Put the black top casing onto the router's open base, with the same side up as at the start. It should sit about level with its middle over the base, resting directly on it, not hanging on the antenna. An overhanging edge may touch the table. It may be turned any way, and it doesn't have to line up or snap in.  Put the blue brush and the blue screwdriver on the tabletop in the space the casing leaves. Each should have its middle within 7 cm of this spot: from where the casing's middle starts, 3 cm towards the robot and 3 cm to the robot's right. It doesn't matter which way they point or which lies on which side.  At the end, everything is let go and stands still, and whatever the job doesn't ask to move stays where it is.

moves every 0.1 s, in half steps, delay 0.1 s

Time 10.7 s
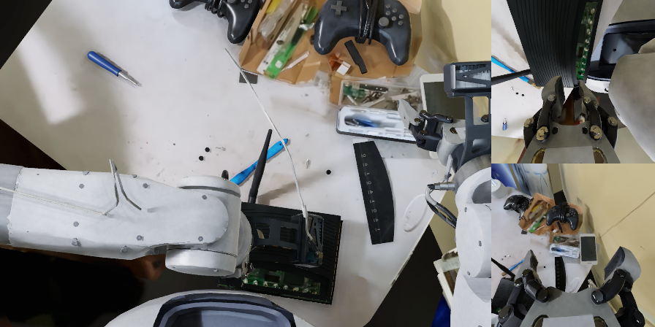C576 R568694319498555583600499503127e567692195 L501728268520598493495494400026e414645273

L495490516
L495490514502498498500
L501492508
L502496504
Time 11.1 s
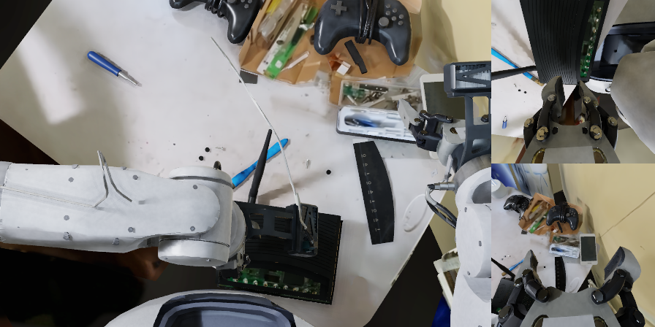C576 R568694319498555583600499503127e567692195 L500727270521598493497494400026e412644273

L502498504
L502498504
L502498504
L502498504
L502498502
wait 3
L500500504498494496500e494502496
L501506512495480488500e477504488
L496512524492462481500e456508473
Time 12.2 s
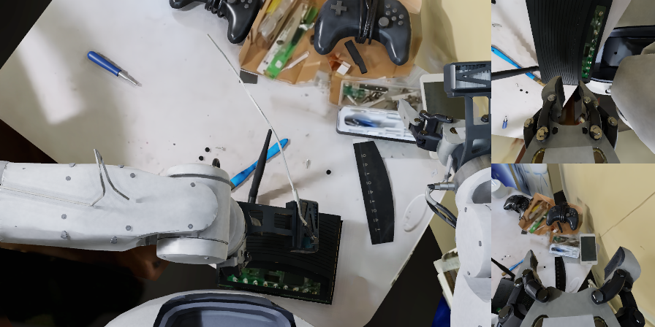C576 R568694319498555583600499503127e567692195 L501726272526596494503493400026e409644271

L485518543492448475500e441510461
L471520563496440472500e432508453
L454520576500438474500e432504449
L442518577504444480500e440500451
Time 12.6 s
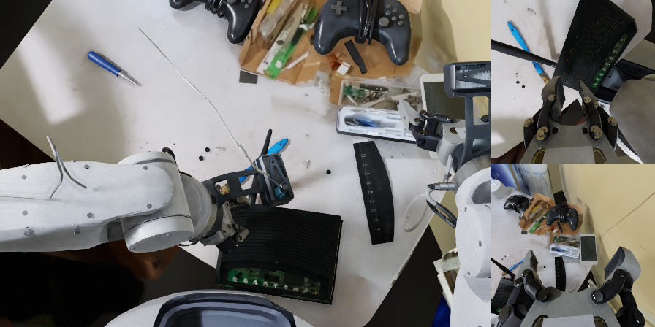C576 R568694319498555583600499503127e567692195 L497729284545589507539487409026e399645264

L439516567505454486500e453496460
L455512540503472492500e470496472
L477508514502488498500e487500487
L494504498
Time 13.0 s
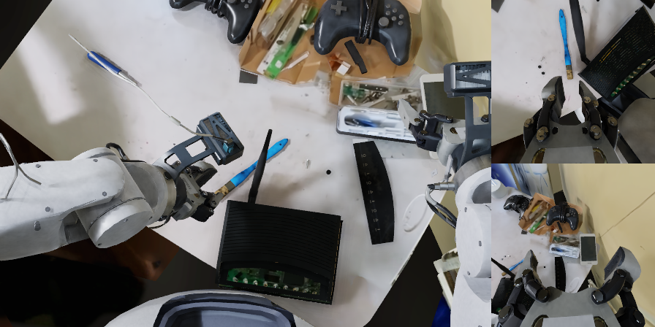C576 R568694319498555583600499503127e567692195 L489731294548585521557487419026e392645258

L500502496
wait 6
L500518500497498508500
L500532500495496514500
L504534498495498514500
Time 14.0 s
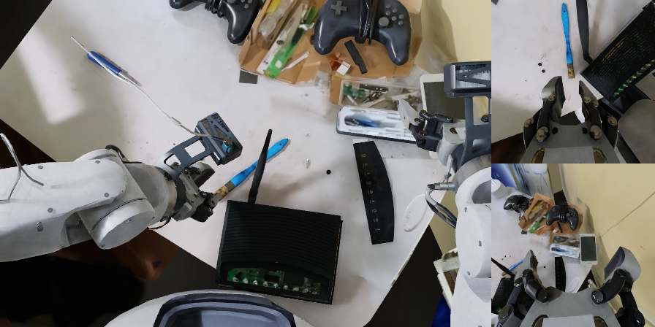C576 R568694319498555583600499503127e567692195 L489734293544588520560488421026e393646259

L502526498497498510500
L502520502498500506500
L500518502
L500518502500500504500
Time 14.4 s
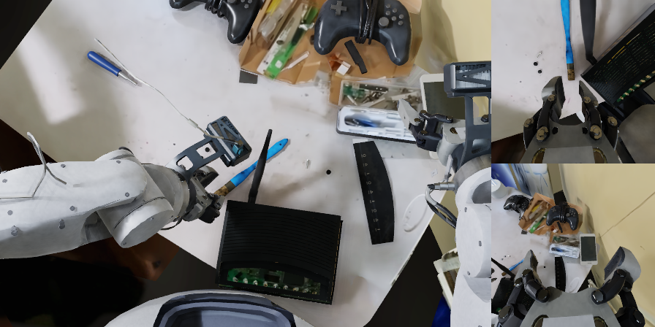C576 R568694319498555583600499503127e567692195 L489738293540590519561490421026e397648261

L504518500
L506518498
L502518500
L500512498
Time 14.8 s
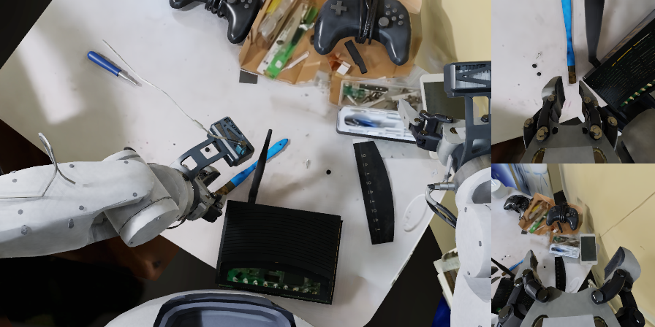C576 R568694319498555583600499503127e567692195 L490741294538590520561491422026e399650261

L500506496
L502504496
L502502496
L502502496
L500502496
hold
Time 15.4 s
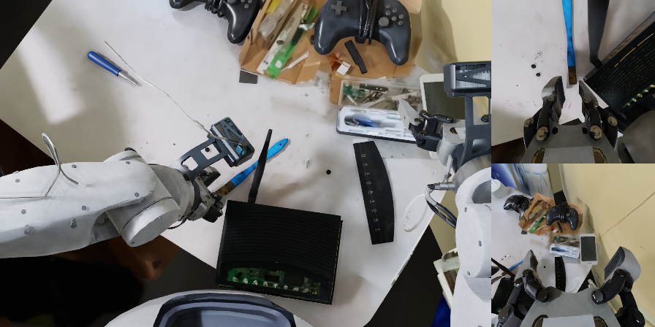C576 R568694319498555583600499503127e567692195 L490742294538590520561491421026e399650261

hold
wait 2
L504506502498500502493
L508514505498500502493
L508514503500500500495
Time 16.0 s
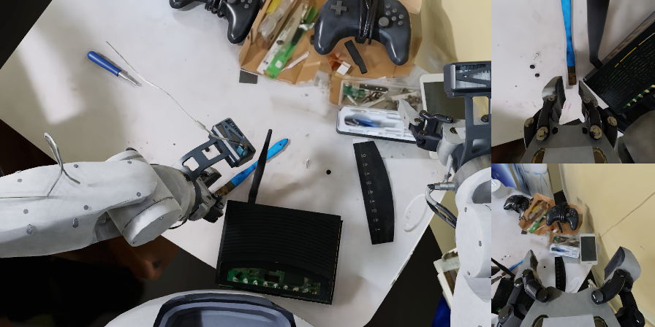C576 R568694319498555583600499503127e567692195 L491743294538591519561491421021e400650261

L502512504
L500510500500500500480
L502508500500500500480
L502506498500500500490
